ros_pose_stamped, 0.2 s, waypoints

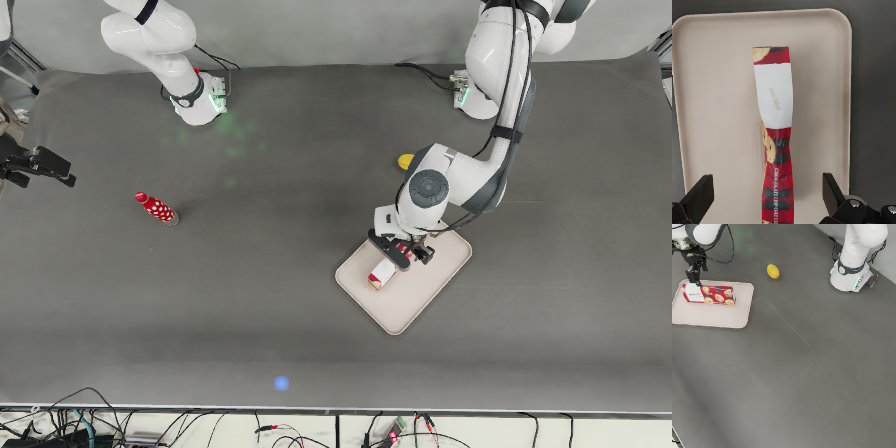R 587 -335 153, 3 3 -100, -71 -70 -4, 88. Camera 835 -485 1045, -33 -4 -94, -1 100 -4
pose: {position: {x: 0.5870, y: -0.3350, z: 0.1528}, orientation: {x: -0.923, y: 0.385, z: -0.007, w: 0.018}}
gripper: {position: 0.0884}

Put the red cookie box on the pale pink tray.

finished: true
